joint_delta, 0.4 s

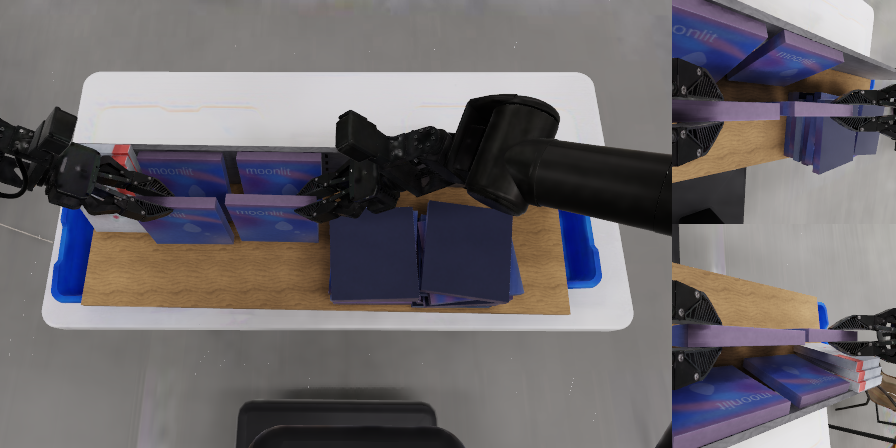R joints 71 -147 -52 -100 -84 5 28, 430 59 264, -6 77 -63, 99 -1 -10, 19. L joints -77 73 -88 -84 49 -1 -76, 428 285 264, -8 -76 -64, -99 0 12, 18. Camera 165 3 1002, 30 1 -95, 2 -100 0

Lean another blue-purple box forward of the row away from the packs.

R530474499568506484529481 L510445499580497475488482
